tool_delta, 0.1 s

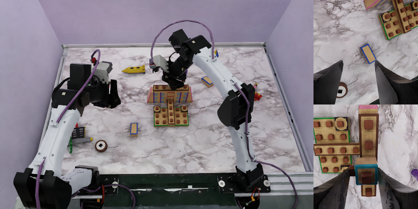R 68 794 556, -49 87 -2, -3 1 100, 42. L -164 736 443, 43 70 57, 90 -26 -36, 49. Camera 944, 0 87 50, 100 0 0

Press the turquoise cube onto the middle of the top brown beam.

R505504495496501499458 L500500500500500500501
